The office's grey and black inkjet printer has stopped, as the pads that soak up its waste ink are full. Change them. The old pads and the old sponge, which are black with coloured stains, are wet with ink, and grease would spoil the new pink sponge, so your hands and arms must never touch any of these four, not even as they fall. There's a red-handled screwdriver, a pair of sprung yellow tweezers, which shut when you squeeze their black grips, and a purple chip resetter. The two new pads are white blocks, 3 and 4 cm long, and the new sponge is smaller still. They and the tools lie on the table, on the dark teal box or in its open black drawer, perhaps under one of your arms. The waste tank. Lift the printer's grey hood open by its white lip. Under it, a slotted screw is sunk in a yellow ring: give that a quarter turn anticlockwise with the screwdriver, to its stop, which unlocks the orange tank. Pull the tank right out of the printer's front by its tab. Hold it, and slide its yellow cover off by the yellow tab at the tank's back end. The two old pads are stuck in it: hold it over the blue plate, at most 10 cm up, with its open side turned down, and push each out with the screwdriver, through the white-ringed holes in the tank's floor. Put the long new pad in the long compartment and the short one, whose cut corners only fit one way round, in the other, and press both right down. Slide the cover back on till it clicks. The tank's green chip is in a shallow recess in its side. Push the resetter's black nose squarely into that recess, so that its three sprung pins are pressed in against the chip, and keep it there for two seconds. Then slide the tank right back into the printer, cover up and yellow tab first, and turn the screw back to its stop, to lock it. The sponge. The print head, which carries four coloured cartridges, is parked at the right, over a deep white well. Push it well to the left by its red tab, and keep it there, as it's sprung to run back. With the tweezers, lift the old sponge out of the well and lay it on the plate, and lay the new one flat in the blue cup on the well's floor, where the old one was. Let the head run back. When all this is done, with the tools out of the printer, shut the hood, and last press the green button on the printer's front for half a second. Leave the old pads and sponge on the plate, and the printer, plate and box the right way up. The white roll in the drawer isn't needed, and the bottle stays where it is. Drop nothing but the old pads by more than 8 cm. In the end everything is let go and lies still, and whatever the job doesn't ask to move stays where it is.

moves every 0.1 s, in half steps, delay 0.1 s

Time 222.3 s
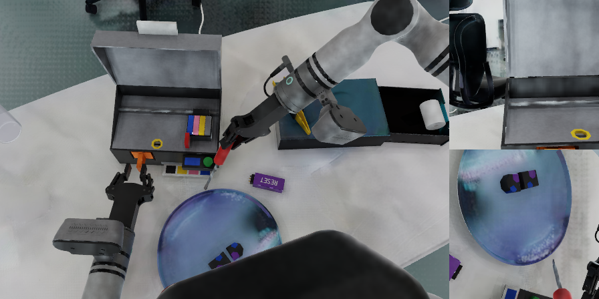C565 R499644317437575479432434469020e590587299 L454664314505528596600501495027e446622185

R457478514527472497490
R457478512527472497490
R457478512525472497490
R457480512525472497490
R457480510527472497490
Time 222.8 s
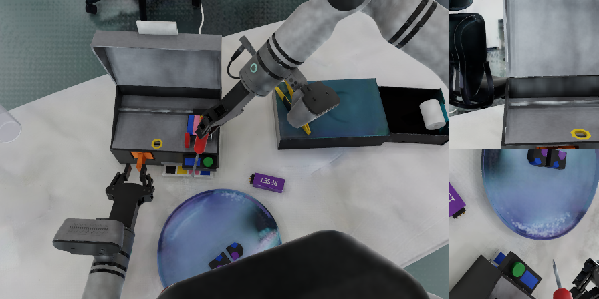C565 R488639321444581483442447438020e577580305 L454664314505528596600501495027e446622185

R456480508527472497490
R455482510525474497490
R457482510525474497490
R458484508527472497490
R458484508527472497490
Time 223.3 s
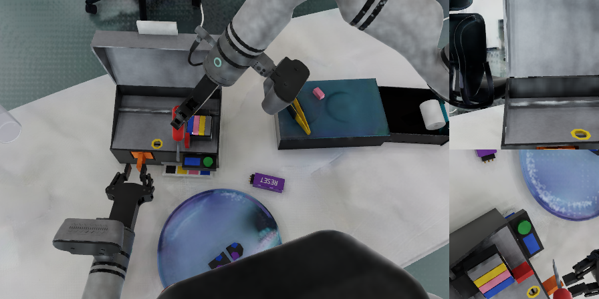C565 R477635324450586491459467415020e565574308 L454664314505528596600501495027e446622185

R458486508525474497490
R458486508525474497490
R458488508525476497490
R473492505516486499490
R479498502514486501490
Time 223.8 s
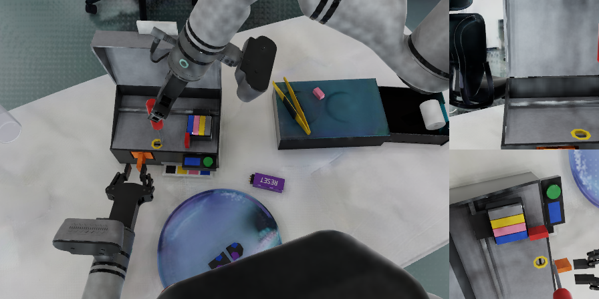C565 R468631326453589500479489403020e554569308 L454664314505528596600501495027e446622185

R479504504516484499490
R477502502513486498490
R486506499506492499490
R494512501
R498514500
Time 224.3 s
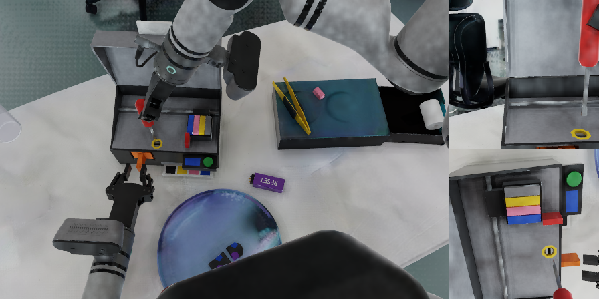C565 R463633327454589504489499401020e551569308 L454664314505528596600501495027e446622185

R498514500502498500490
R498514502
R498512500
R500506500
hold
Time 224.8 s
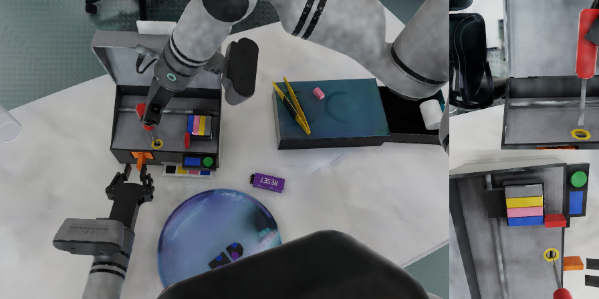C565 R463636327454589504490500400020e551571308 L454664314505528596600501495027e446622185

hold
hold
R500506500
R500510500
R500510498
R500508498
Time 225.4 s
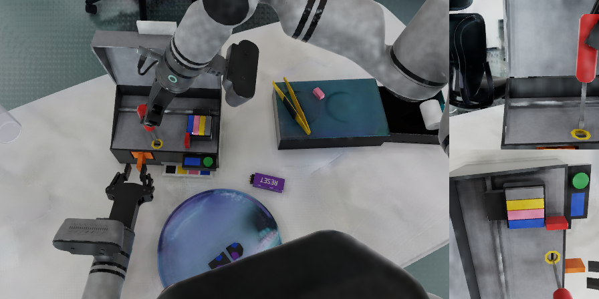C565 R463637327454589504490500401020e551571308 L454664314505528596600501495027e446622185

R500510498
R500512498
R498512498
R498512498
R500512498
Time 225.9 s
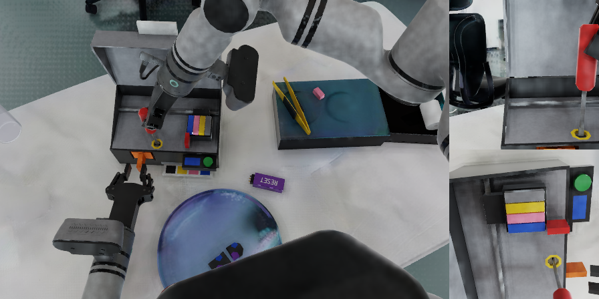C565 R463640327454589504490500400020e551573307 L454664314505528596600501495027e446622185

R500508500
hold
hold
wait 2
R500498500500514498490
R502496502500530498490
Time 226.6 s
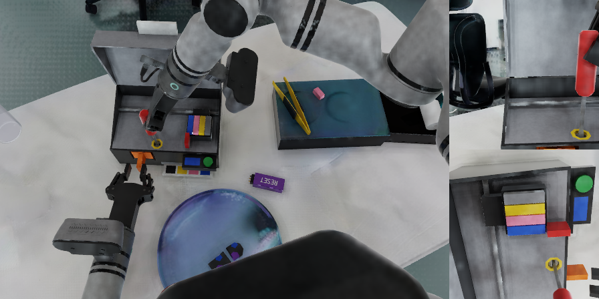C565 R463641327454589505487499401020e551573307 L454664314505528596600501495027e446622185

R500496500502532500490
R498498498502534500490
R498498498502534500490
R499500496502532498490
R498500498502532498490
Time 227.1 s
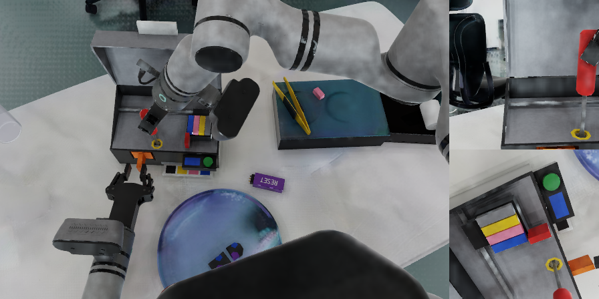C565 R463641327459589520455499411020e550572307 L454664314505528596600501495027e446622185

R498498498502532498490
R498498498502532500490
R498498498502532500490
R498500498500534498490
R496500497500534498490
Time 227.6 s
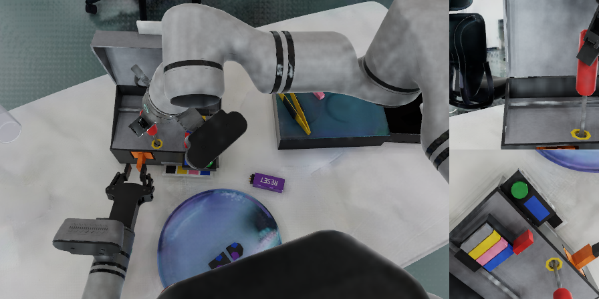C565 R463641327467589532428499430020e543571305 L454664314505528596600501495027e446622185

R498500498502534498490
R498500498502534500490
R496498497500532500490
R496498497500534498490
R496498497500536498490
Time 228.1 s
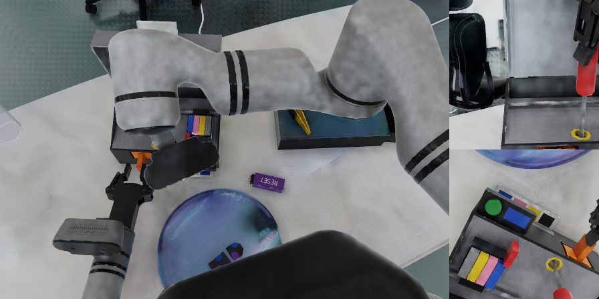C565 R463641327480589541409499458020e532569300 L454664314505528596600501495027e446622185

R496498497502534500490
R498498498502534500490
R498498498500534500490
R496498497500534498490
R497500495500536498490
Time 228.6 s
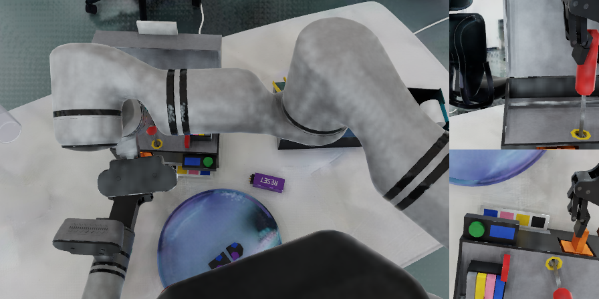C565 R463641327495589546400500490020e520568291 L454664314505528596600501495027e446622185

R500500492502536502490
R502500492503534505490
R506500491505532507490
R508500489508532510490
R505500493505516507490
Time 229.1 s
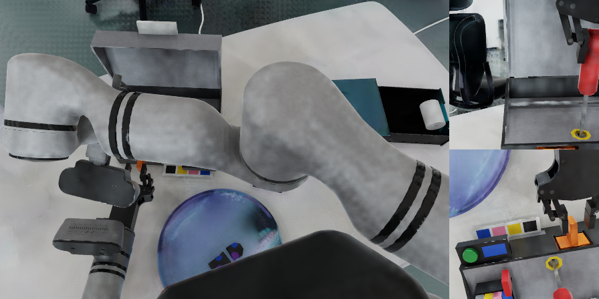C565 R464640326507588548403495524020e511566280 L454664314505528596600501495027e446622185

hold
hold
hold
hold
R495500503497486495490
R491500506494470489490
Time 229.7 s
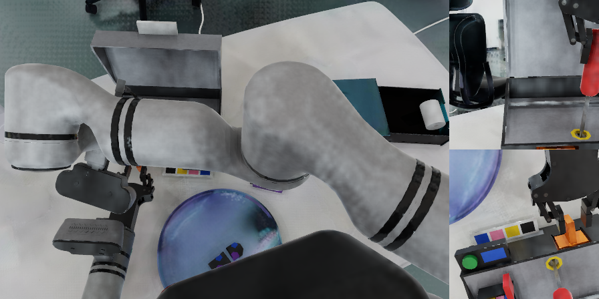C565 R464640326507587549403493525020e511567281 L454664314505528596600501495027e446622185

R495488507495482493490
R499474506
R502458502
R502450500
R508456500497504506490
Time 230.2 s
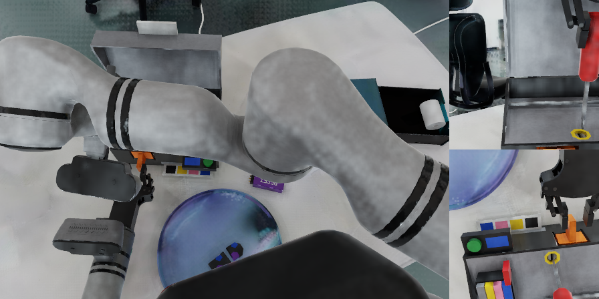C565 R464635326505588547401498515020e512563283 L454664314505528596600501495027e446622185

R517470497494510511490
R533488498489516516490
R542500494484518521490
R549506497481520523490
R549508499483522525490
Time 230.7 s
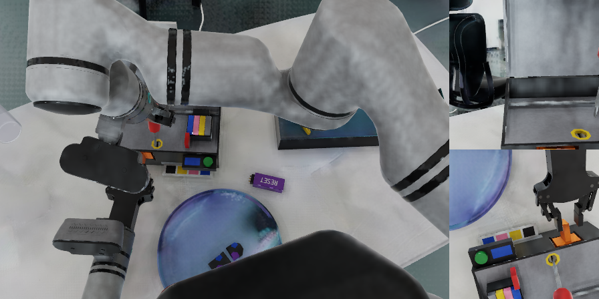C565 R469630323497593537405486527020e524562294 L454664314505528596600501495027e446622185

R549512497485522526490
R552514496485522526490e595524545
R553514498485522526490e601526538
R551514500485520526490
R551516498486522528490
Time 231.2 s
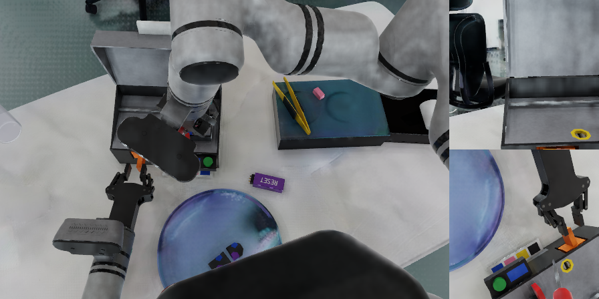C565 R481633321480594526418469548020e548570306 L454664314505528596600501495027e446622185

R552518496486522528490
R554520496487522526490
R552520496487524526490
R552522496486524528490
R554522494486524528490
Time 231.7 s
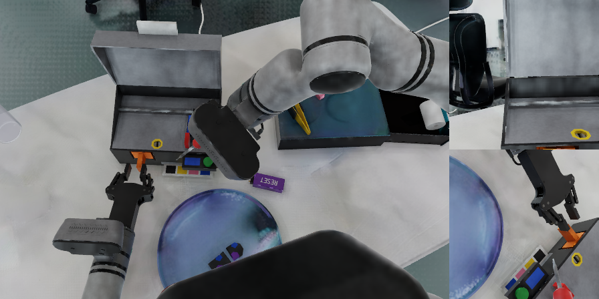C565 R493638318460590520439458567020e575582305 L454664314505528596600501495027e446622185

R556524493485524526490
R556526493485524526490
R555528490487526526490
R555530488485526524490
R555530488485526524490
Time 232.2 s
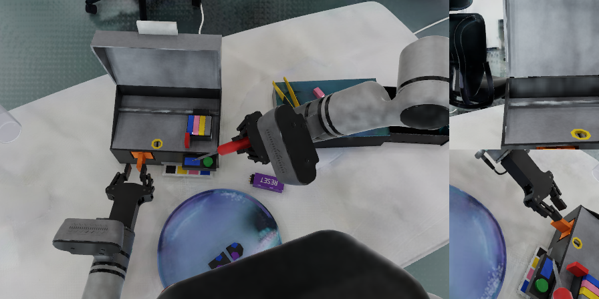C565 R507643316443580519465456583020e600595286 L454664314505528596600501495027e446622185

R553530488485528524490
R552532486485530524490
R549530487485530524490
R549532487485530524490e528504387
R551534492486532522490e516498395
